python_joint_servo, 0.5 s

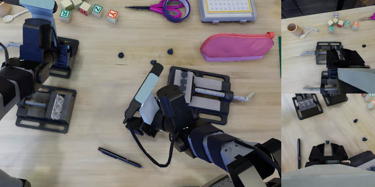R joints 27 84 21 13 -22 -24, 248 -35 15, 36 62 -70, 87 -49 1, 32. L joints -9 98 52 1 1 1, 447 173 72, 70 -12 -71, -18 -98 -1, 31. Camera 8 -2 859, 33 -7 -94, -1 -100 7
right.servo_j([0.479, 1.468, 0.369, 0.233, -0.389, -0.425])
right.gripper.move(0.032)
left.servo_j([-0.161, 1.708, 0.904, 0.017, 0.013, 0.016])
left.gripper.move(0.031)

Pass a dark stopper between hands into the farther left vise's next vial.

right.servo_j([0.476, 1.470, 0.368, 0.218, -0.392, -0.427])
left.servo_j([-0.161, 1.692, 0.904, 0.017, 0.013, 0.016])
left.gripper.move(0.032)
